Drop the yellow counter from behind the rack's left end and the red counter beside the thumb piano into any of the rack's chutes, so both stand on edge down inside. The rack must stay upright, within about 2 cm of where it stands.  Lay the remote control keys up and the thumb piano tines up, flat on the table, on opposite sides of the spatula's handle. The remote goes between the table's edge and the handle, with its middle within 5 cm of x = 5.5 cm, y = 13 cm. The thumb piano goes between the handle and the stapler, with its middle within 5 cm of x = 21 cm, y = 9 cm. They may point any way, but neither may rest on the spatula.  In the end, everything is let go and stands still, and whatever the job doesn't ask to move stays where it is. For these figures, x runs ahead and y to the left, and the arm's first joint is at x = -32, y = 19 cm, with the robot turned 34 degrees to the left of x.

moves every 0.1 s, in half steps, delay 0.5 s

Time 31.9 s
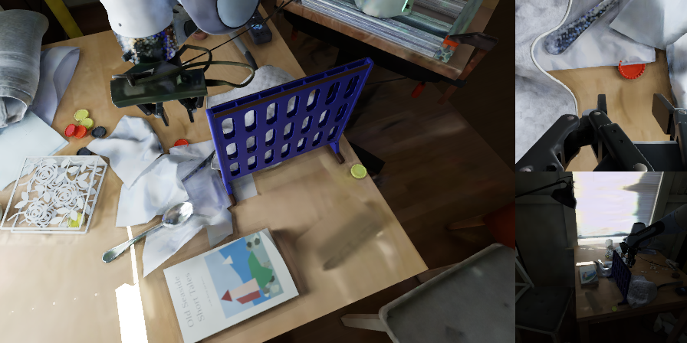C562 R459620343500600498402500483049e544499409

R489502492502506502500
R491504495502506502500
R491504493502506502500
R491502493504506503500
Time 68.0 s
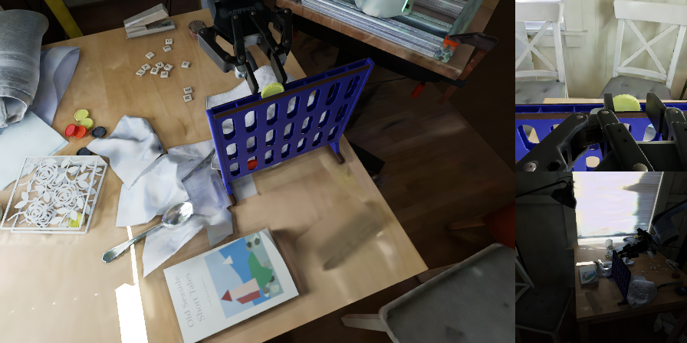C562 R504567319535531411407500463037e555473435

R512360512
R516382514
R520422517501498494500
R520454517501498492500
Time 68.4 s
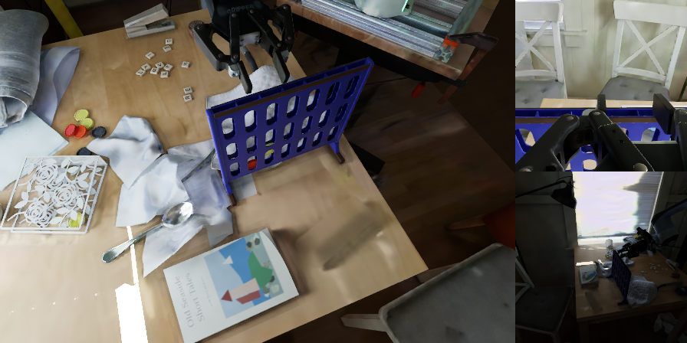C562 R504565318535531411407499463050e556472436

R518474515501498492500
R518482515501496492500
R518482515501496494500
R518482515501496494500
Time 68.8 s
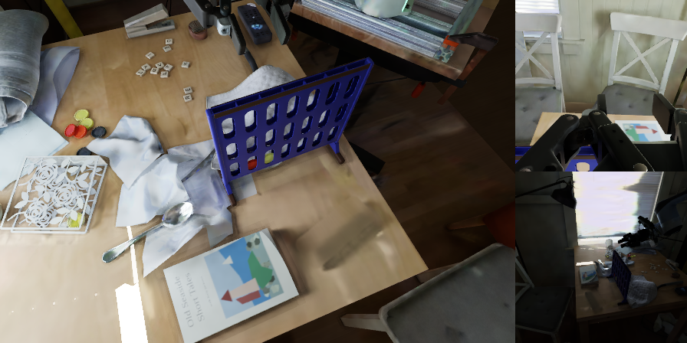C562 R502549317533532411407497464050e562469439

R516482512
R512484512
R509488509
R507494507
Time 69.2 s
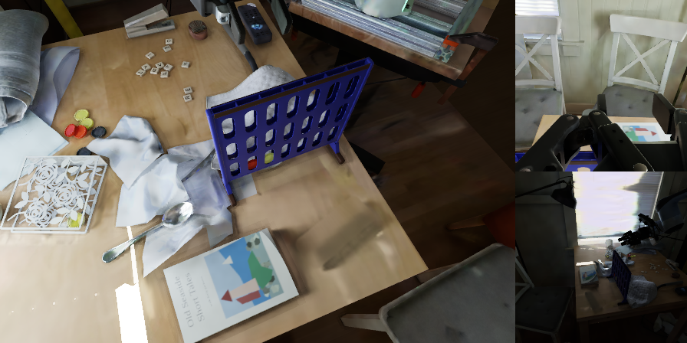C562 R503547317534532411407498464050e564468440

R503500505
hold
hold
R496502499
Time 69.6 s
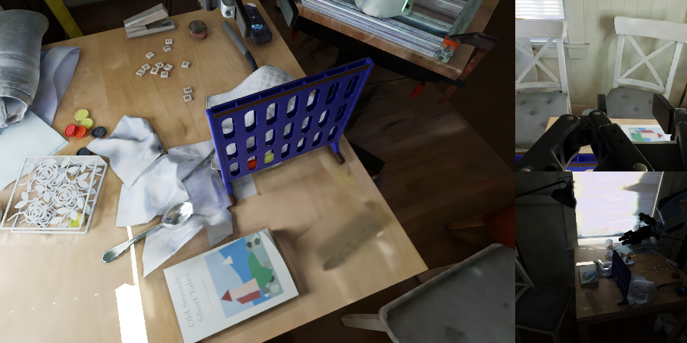C562 R504545318536531412407500462050e564467440

R496500499
R496500499
R496500499
R496500497
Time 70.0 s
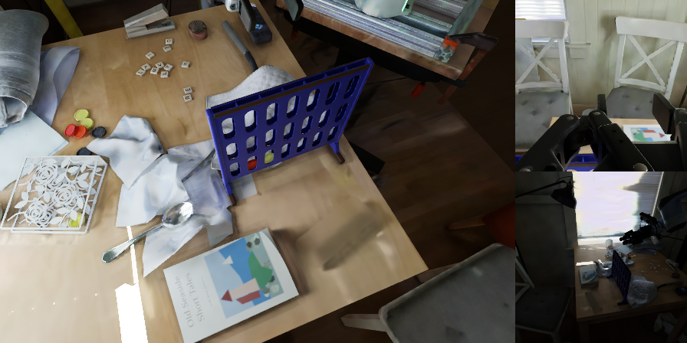C562 R505544319536531412407500462050e566467441

hold
hold
hold
hold
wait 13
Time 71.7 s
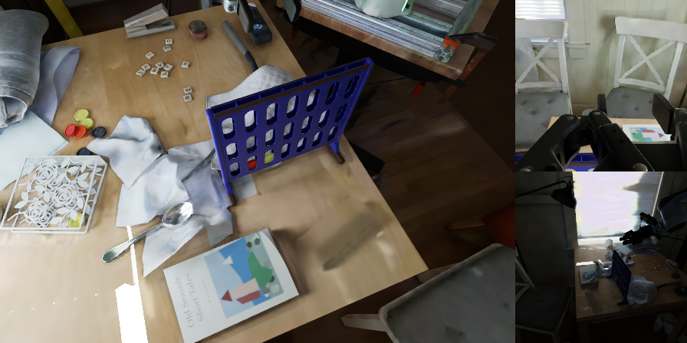C562 R505544319536531412407500462050e565467441

done
